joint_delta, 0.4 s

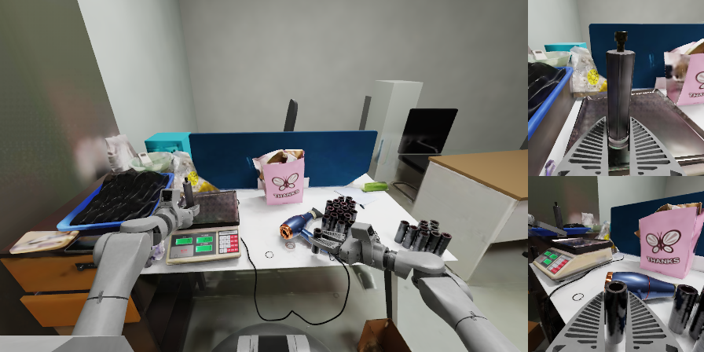R joints -82 -21 4 -75 9 2 54, 362 -168 96, 67 69 -26, 72 -70 0, 35. L joints 84 8 -8 -113 -4 48 -10, 439 302 176, 91 -3 -41, -4 -100 0, 35. Base. Camera -240 27 658, 89 -1 -46, -1 -100 0

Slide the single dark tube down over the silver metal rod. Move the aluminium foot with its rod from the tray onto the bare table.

R487495504431504441491485 L502486547483508509510489 B500500500
